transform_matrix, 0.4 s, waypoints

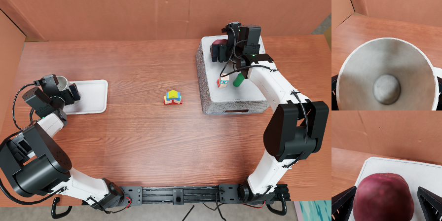R 574 -196 166, 77 17 -61, 21 -98 -1, 93. L 434 497 100, 83 22 -51, 24 -97 -2, 100. Camera 68 37 784, 35 2 -94, -2 -100 -3
right matrix: 0.602 0.209 0.771 0.574 0.121 -0.978 0.170 -0.196 0.789 -0.009 -0.614 0.166; gripper: 0.093
left matrix: 0.494 0.244 0.835 0.434 0.106 -0.970 0.220 0.497 0.863 -0.020 -0.505 0.100; gripper: 0.100

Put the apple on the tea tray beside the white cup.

right matrix: 0.596 0.210 0.775 0.576 0.123 -0.978 0.169 -0.194 0.794 -0.005 -0.608 0.166; gripper: 0.078
left matrix: 0.476 0.244 0.845 0.436 0.097 -0.969 0.226 0.499 0.874 -0.025 -0.485 0.104
